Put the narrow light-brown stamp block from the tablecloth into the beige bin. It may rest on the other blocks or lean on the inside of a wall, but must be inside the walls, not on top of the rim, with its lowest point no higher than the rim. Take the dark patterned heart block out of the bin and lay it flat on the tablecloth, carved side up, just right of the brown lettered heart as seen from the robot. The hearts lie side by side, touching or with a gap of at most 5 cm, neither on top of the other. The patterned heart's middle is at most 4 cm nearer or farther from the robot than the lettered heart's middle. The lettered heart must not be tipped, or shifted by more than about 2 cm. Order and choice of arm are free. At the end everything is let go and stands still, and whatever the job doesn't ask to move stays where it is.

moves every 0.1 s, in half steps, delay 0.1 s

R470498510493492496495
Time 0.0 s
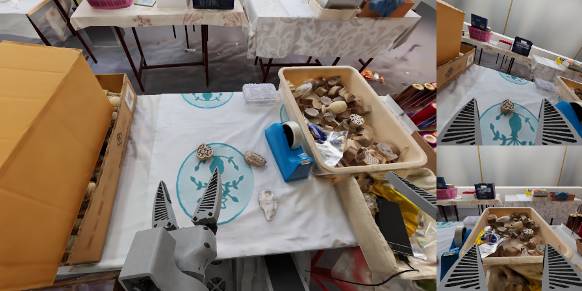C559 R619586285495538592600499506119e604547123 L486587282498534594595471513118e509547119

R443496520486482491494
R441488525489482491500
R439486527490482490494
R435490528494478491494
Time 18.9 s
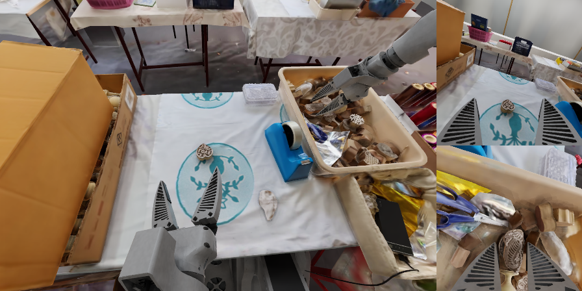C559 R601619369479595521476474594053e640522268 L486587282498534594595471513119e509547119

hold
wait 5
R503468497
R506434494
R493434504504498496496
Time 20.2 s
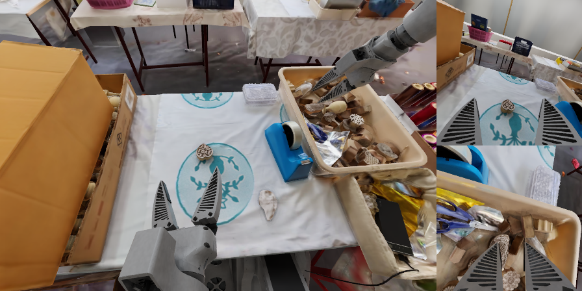C559 R595606372483595526471470591041e640513269 L486587282498534594595471513119e509547119

R473500513504496496500
R477502508504496496491
R476502510503496494491
R475502508503496494500e476512507
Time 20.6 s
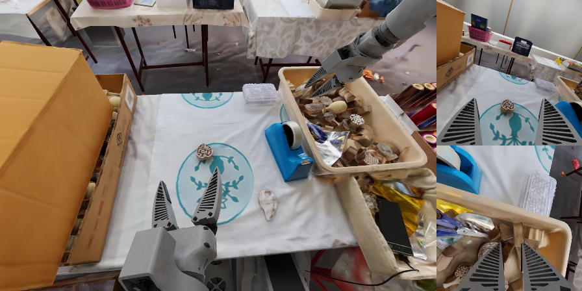C559 R588605376486595529467468588032e634513272 L486587282498534594595471513119e509547119

R482504507503496494500
R486510500
R487506501500498497500
R489502503
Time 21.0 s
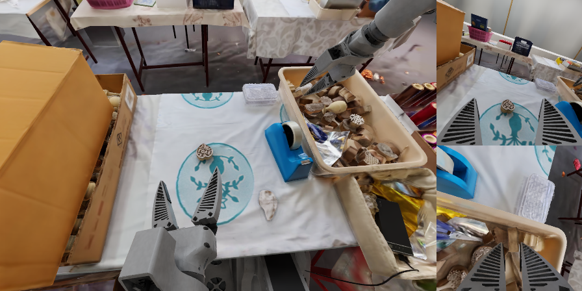C559 R584605378488594531464467587029e630515273 L486587282498534594595471513119e509547119

R490502501501498499500
R490504501
R492504503501498499500
R494502503
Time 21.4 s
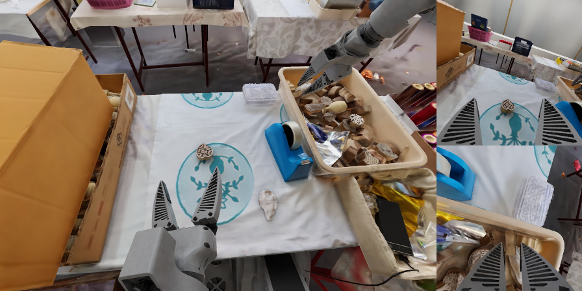C559 R582605378488594532462466586029e629515273 L486587282498534594595471513119e509547119

R497504500
hold
hold
hold
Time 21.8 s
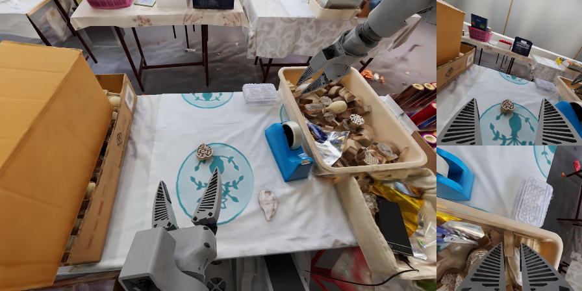C559 R582605379488594532462466586029e628515273 L486587282498534594595471513119e509547119

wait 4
R500516503
R499528504
R496532504499498499500
R494526503
R494516500
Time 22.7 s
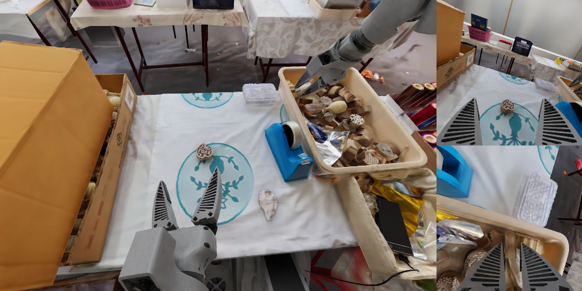C559 R582610380489594532461466586029e625519273 L486587282498534594595471513119e509547119

R496512499
R496510501
R496512501
R496512501
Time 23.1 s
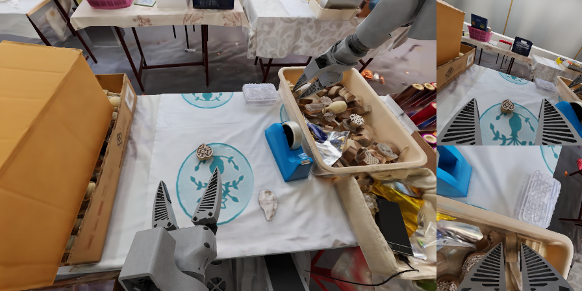C559 R582612380489594532461467586029e622522273 L486587282498534594595471513119e509547119

R496510501
R496510501
R497510500
R496506499
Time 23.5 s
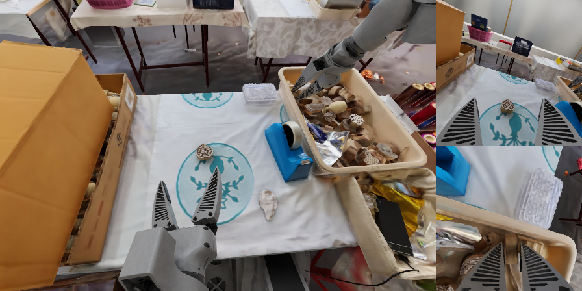C559 R581614381489594532461467586029e619524273 L486587282498534594595471513119e509547119

R496502499
R499500499500500500470
R499500499500500500470
R499500499500500500479
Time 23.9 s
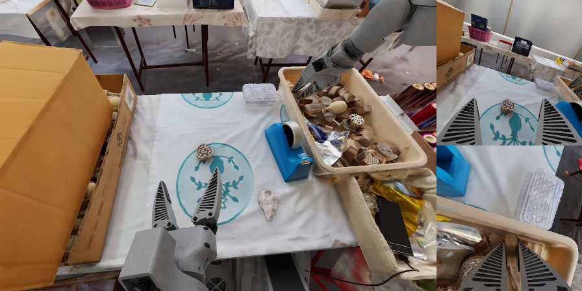C559 R581615381489594532461467586022e619525273 L486587282498534594595471513119e509547119

R499500499500500500479
R499498499500500500479
hold
hold
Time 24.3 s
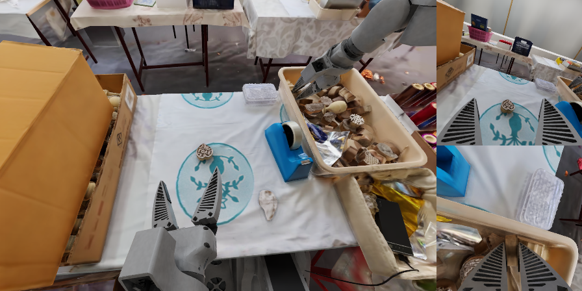C559 R581615381489594532461466586022e619525273 L486587282498534594595471513119e509547119

hold
hold
R507478499
R516456496
R520428492
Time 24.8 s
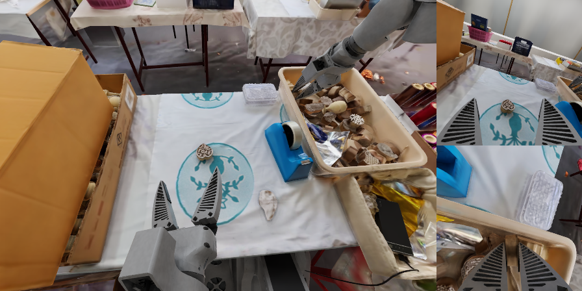C559 R581613380489594531460467586022e622522273 L486587282498534594595471513119e509547119

R518410487
R506398489
R493392490
R472418480507498504490
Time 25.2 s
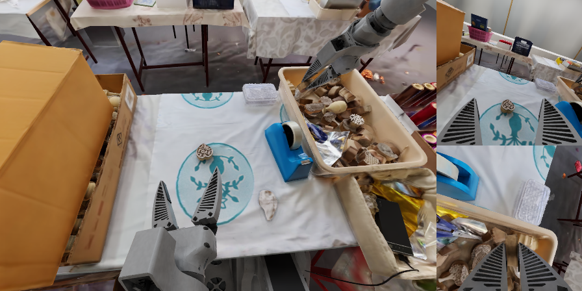C559 R583596376489594531460467586022e632509273 L486587282498534594595471513119e509547119

R455444472510496507490e551466483
R472468477507498504490e534486489
R473492476508496506490
R455502466511494509490
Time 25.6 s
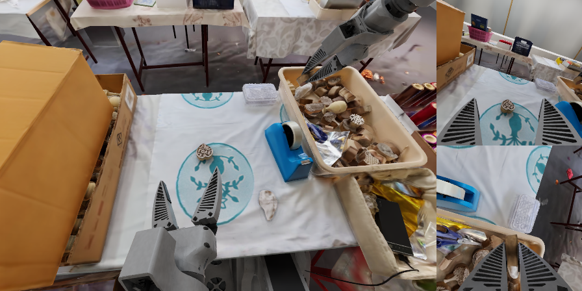C559 R576587371486593534460463584022e638503271 L486587282498534594595471513119e509547119

R448506459513494507490
R449506460511494506490
R451508459511494506490
R448508459513494507490
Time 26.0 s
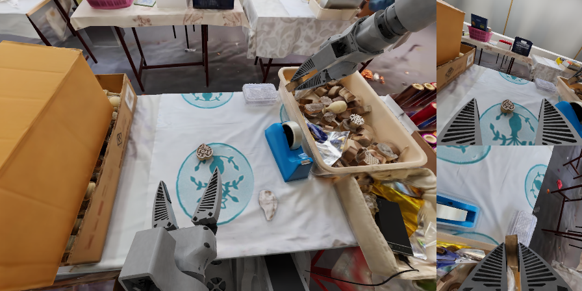C559 R564588362478588542458453578022e645502268 L486587282498534594595471513119e509547119

R472506474507496504490e516516493
R472508474507496504490e513522493
R456512465510496507490
R445512453511494509490
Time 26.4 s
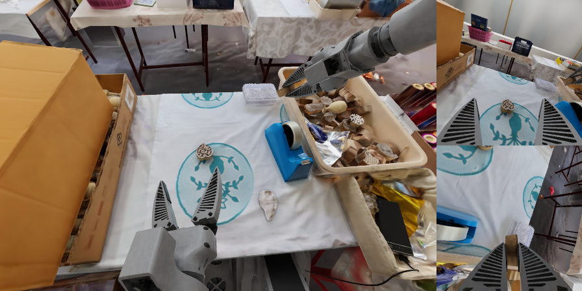C559 R556589356473584547457446573022e648504266 L486587282498534594595471513119e509547119

R468504476507496504490
R468508476507496504490
R452508469510494507490
R444514455511492509490
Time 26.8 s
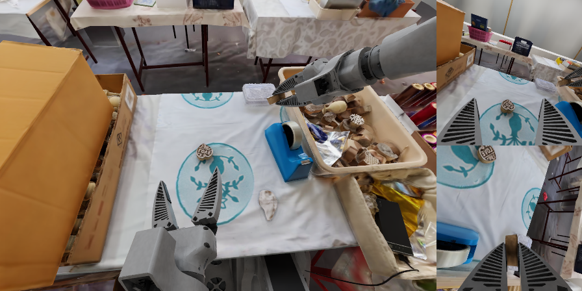C559 R547591349468580551457440568022e649507266 L486587282498534594595471513119e509547119

R445516456511492509490
R446522455511494509490
R446524457511494509490e492550500
R446528455511492509490e490554499
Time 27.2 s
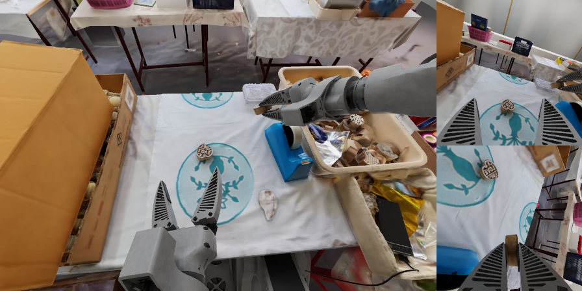C559 R536594340461573556458432560022e648513266 L486587282498534594595471513119e509547119

R449536452510492507490
R449536452510492507490
R451538453510494507490
R452542452510494507490
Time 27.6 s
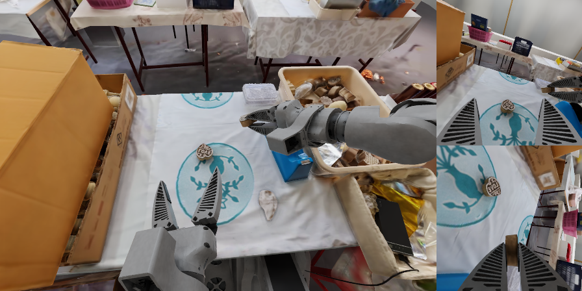C559 R526600331454566559459425551022e645523266 L486587282498534594595471513119e509547119

R452542452511492509490
R472526469506494506490
R473530470504496504490
R462530470510496507490
